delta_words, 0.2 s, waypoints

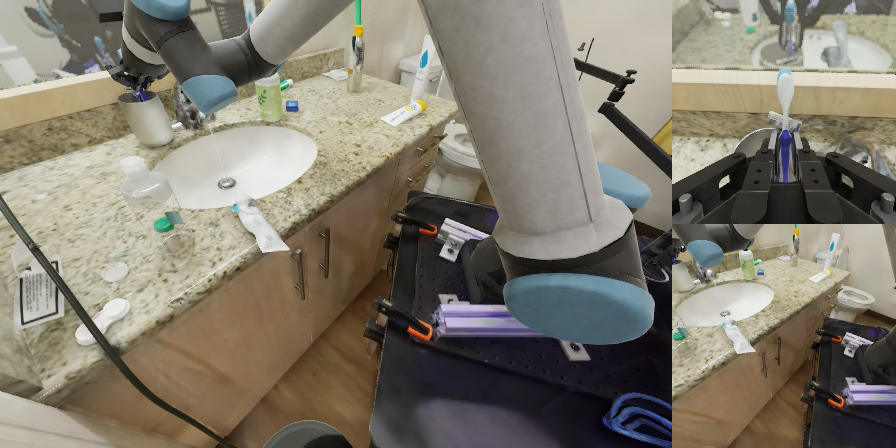R -427 223 643, -63 61 49, 62 0 79, 12. Camera 358, 3 71 70, 100 -4 0

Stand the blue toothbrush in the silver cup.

R right 0 open 16
